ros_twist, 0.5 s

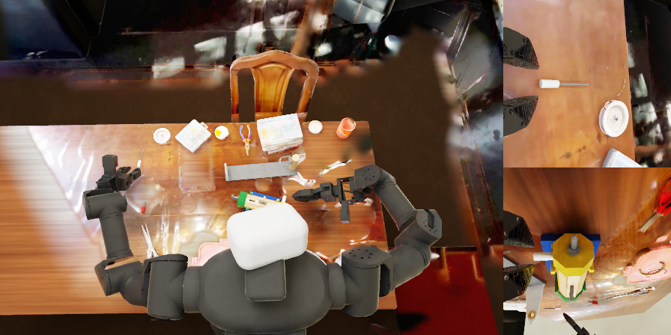R 329 -162 79, -1 88 -48, 14 48 87, 21. L 484 542 47, 65 -10 -75, -15 -99 0, 33. Camera 28 25 1325, 33 0 -94, -2 -100 0

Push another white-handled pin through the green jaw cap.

right_twist: {linear: {x: 0.000, y: 0.000, z: 0.000}, angular: {x: 0.00, y: 0.00, z: 0.00}}
right_gripper: {position: 0.022}
left_twist: {linear: {x: 0.042, y: -0.009, z: -0.050}, angular: {x: 0.00, y: 0.00, z: 0.00}}
left_gripper: {position: 0.031}
